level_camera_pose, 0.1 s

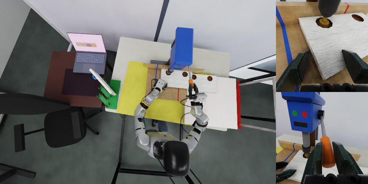R 347 593 125, -7 2 100, 99 -10 7, 18. L 208 770 187, 54 46 70, 84 -18 -52, 61. Camera 884, 0 99 13, 100 0 0
R587648281493502600599490507018 L552692297554546570584482448061

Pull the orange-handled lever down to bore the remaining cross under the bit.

R587640280492504600599491508016 L550699295550555567585484450060
